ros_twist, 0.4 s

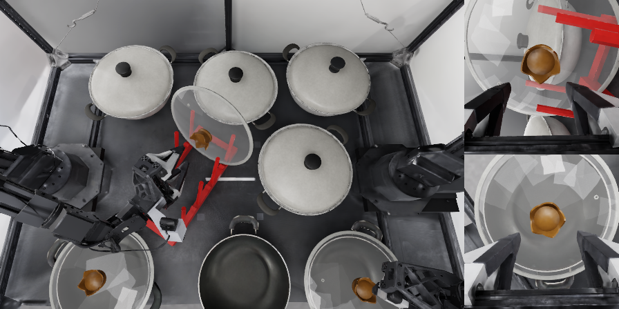R -260 -303 201, -28 16 -95, 47 88 1, 56. L 21 108 171, 79 -55 -27, -33 -1 -94, 56. Camera -124 -4 691, 28 0 -96, 0 -100 0

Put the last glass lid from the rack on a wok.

right_twist: {linear: {x: 0.000, y: 0.000, z: 0.000}, angular: {x: 0.00, y: 0.00, z: 0.00}}
right_gripper: {position: 0.057}
left_twist: {linear: {x: 0.032, y: -0.022, z: -0.013}, angular: {x: 0.04, y: 0.03, z: -0.02}}
left_gripper: {position: 0.057}
